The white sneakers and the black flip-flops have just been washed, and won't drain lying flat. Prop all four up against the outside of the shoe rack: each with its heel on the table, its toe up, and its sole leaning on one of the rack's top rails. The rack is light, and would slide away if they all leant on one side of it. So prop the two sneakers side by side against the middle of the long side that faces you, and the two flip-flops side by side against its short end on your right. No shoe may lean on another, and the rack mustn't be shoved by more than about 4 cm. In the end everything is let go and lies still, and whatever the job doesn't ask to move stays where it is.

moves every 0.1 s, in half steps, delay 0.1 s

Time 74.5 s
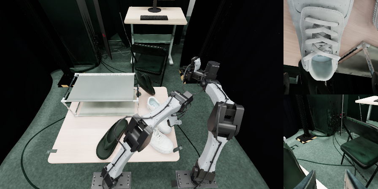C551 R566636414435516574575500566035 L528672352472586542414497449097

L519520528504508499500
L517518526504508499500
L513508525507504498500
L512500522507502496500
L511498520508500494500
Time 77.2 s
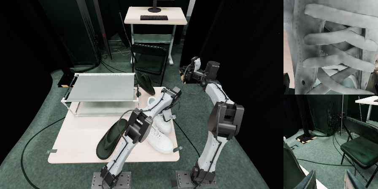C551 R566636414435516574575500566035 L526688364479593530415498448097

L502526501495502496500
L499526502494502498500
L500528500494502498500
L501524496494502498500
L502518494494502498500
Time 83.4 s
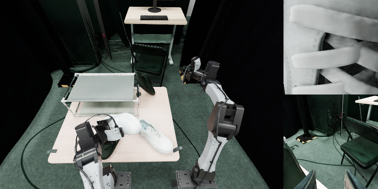C551 R566636414435516574575500566035 L458660321532556577535568436083

L450436523509476471490
L448428526510476474490
L446430528509474476490
L444434527507472475490
L445440525507470475490
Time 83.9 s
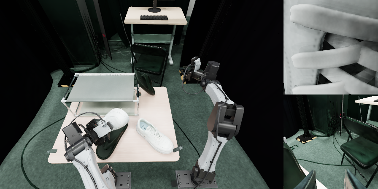C551 R566636414435516574575500566035 L445663322526561575563548439083

L443440523507466477490
L441442524506464479490
L441446524504462480490
L436450525501460482490
L436456525499460483490
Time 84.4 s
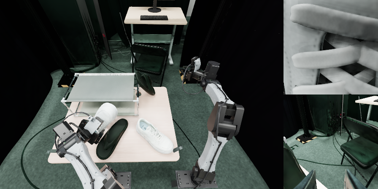C551 R566636414435516574575500566035 L435665323519566573584527453083

L436458525499458483490
L438462525498458485490
L438464527498456485490
L438466534498456487490
L441464537499456489490
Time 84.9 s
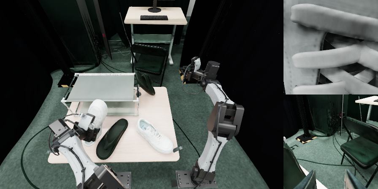C551 R566636414435516574575500566035 L426669323513575565596506474083

L451458538506466495490
L458454544512474501490
L464450550515482506490
L465448554518486510490
L465444556519488512490
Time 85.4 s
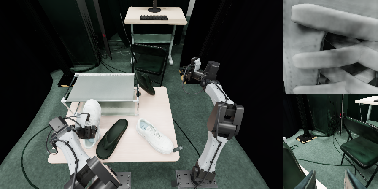C551 R566636414435516574575500566034 L421674324509582557600492494083

L463442556521488513490
L464442558521490513490
L464442558521490513490
L467442555521492514490
L469438549523496515490
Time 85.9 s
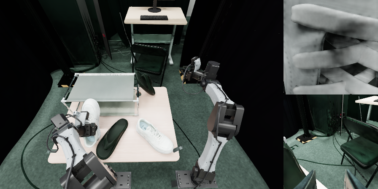C551 R566636414435516574575500566034 L420676326508584554599489502083

L469434547524498518490
L472432546526500518490
L474434545526500518490
L474434545526502518490
L475440541524502518490
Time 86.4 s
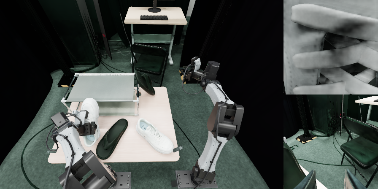C551 R566636414435516574575500566034 L419675327506584554599490505083

L483452530521502514490
L492470519514502508490
L502484509510502503490
L503492505
L503496503
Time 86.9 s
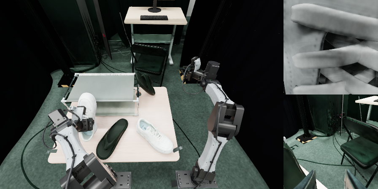C551 R566636414435516574575500566034 L415668332500579562600496504083

hold
hold
hold
hold
L501520498
L501534498
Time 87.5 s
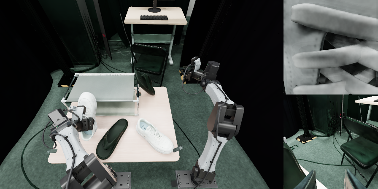C551 R566636414435516574575500566034 L416668332501578563600496503083

L501544496
L504540495
L501534496
L498532499
L501534498
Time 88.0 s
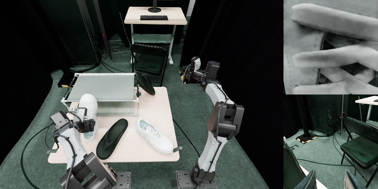C551 R566636414435516574575500566034 L416672332501577564600497503083

L501538496
L503534497
L501534496
L501536496495500496490
L504538495495500496490
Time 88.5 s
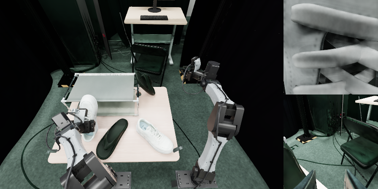C551 R566636414435516574575500566034 L415674333500576564600498503083

L504536495493500496490
L504532495493500496490
L504528495493500496517
L502528494493500496517
L502528494493500494515
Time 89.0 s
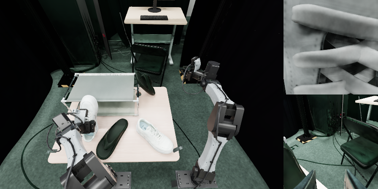C551 R566636414435516574575500566034 L415674333499575566600499502090

L506536485488498492500
L508538481486498492500
L508532479487498494500
L505524483489498495500
L504514487490498497500
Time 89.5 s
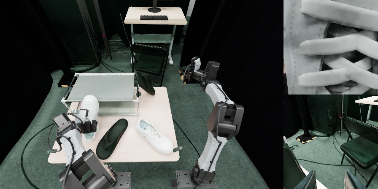C551 R566636414435516574575500566034 L416677334501576565600497502097

L500510492494498500500
L500504494
hold
hold
hold
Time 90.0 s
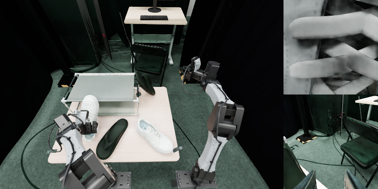C551 R566636414435516574575500566034 L416679332501578563600496503097

hold
hold
R480506482504494493500 L500484492
R463510464508486486500 L499472481
R445514446513480479500 L501462475
R426500432518472474500 L497454474
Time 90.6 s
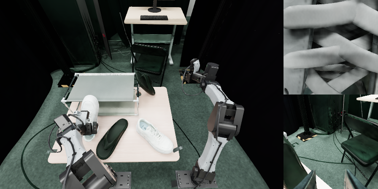C551 R564639412434519573574499568034 L417678330502579561600496503097

R426488434522472475500 L495454482
R429488431523472473500 L496452484
R431500430521472473500 L500454485506502500500
R436508433518474476500 L500454485506502500500
R433512432518472476500 L500454485506502500500
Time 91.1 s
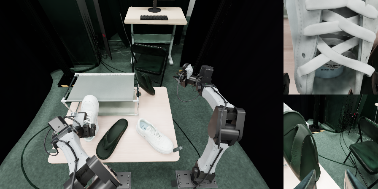C551 R551640401426522564561481577034 L416673325501580561600496504097

R431512430518472476500 L500452485506504500500
R435510431518474476500 L500456487506504500500
R432510428518472476500 L502454486506504500500
R432510426519472477500 L502454486506502500500
R438514429517474478500 L502454486506502500500
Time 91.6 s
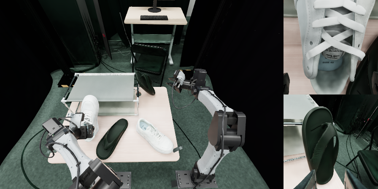C551 R539643390420527554544465583034 L416669322501580560600496503097

R436518429518474476500 L499452489508500502500
R438518429518474476500 L498452491508498502500
R441520432516478475500 L497454495510496503500
R441522430516478475500 L492452498509496505500
R441522430518478474500 L490452499509494505500
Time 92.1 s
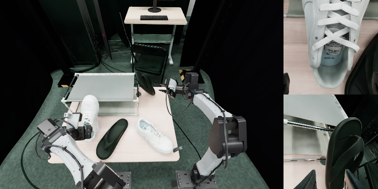C551 R525646377416533543523451584034 L416664319499579561600497505098

R445524434516478475500 L489452501509492505500
R445524434516478475500 L489454501508490507500
R445526434516478475500 L487458500508490507500
R448528435516480475500 L485460500507488506500
R449528433516478475500 L485462502507488506500
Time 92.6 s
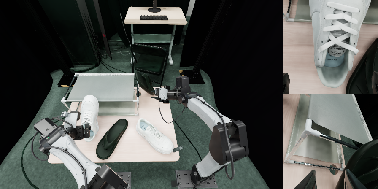C551 R512649365415540533502440580034 L415659319495578563600500508098

R449528433516478474500 L482464503507488506500
R450528437516480475500 L484464506506488508500
R448530435516480475500 L483464508508490509500
R451532433516480474500 L483464508508490509500
R454530438516480475500 L481464509508490509500
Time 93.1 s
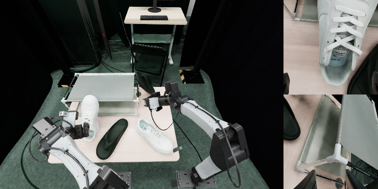C551 R500653353416549524481433571034 L413657318491578563599501513098

R454530438518480476500 L482462511507490511500
R452532438518480474500 L482462511509492511500
R454532438518480474500 L484464512509492511500
R453532440518480474500 L485464510510494509500
R454534445518482474500 L485466510508494509500
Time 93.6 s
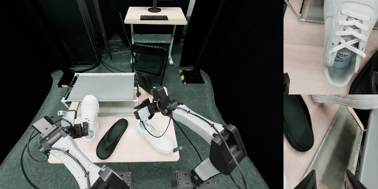C551 R487658341420558517461429559034 L412656318487577562598503517098

R453536448518482476500 L486466511508494509500
R448540449518482476500 L486466511508494509500
R447546455516482475500 L486466511508496509500
R444548458518482474500 L486466511510496509500
R440546461518482476500 L488466511510496509500
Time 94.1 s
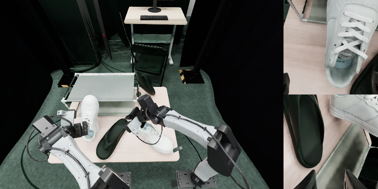C551 R475664329426566513444429543034 L411655319485577562598504519098

R440546463519482477500 L488468511508496509500
R443546468517484478500 L489468509508496509500
R461540478514490481500 L489470509508498509500
R468538488511494484500 L489474507507498506500
R475536495508496488500 L494482505505498504500
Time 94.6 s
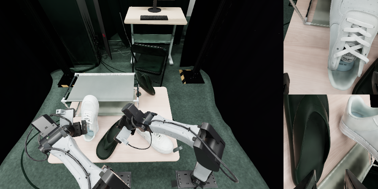C551 R463672321432573511432433529034 L410653319482575564598506520098

R472534496507496490500 L497492503
R473532494507494492500
R475524495506496493500
R478516498506496495500
R479512500505496497500
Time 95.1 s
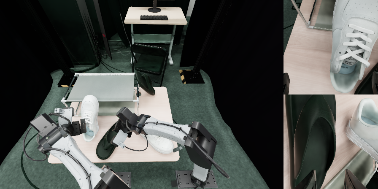C551 R459678319436576511427436525034 L409651320481574565597507521098

R479514500505496497500
R480516498
R478516496
R482512497
R485506500
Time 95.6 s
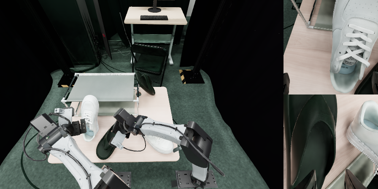C551 R457680319437577511426436523034 L409651320481574565597507521098

R489504501
R491504502
R492504500
R492504500
R494504500
R496504499
hold
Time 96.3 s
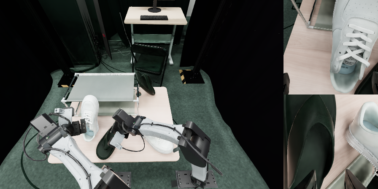C551 R455680319437577511426436522034 L409651320481574565597507521098

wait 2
R480518503
R461536505
R457542506
R465536504
R474522505
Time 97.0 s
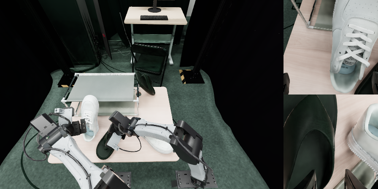C551 R450687319438578511425437521034 L409651320481574565597507521098

R475510507
R475512505
R478518504
R479522502
R480522503
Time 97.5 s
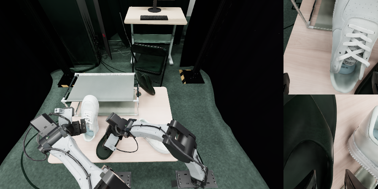C551 R445691320437577511425437520034 L409651320481574565597507521098

R487512502
R487510502
R486508504
R486510504
R487514502
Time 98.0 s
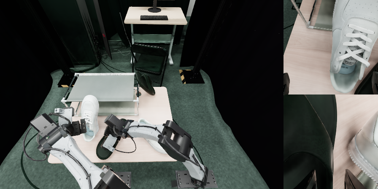C551 R442694320437577512426436520034 L409651320481574565597507521098

R489516501
R487514500
R491510502
R494508500
R498506499
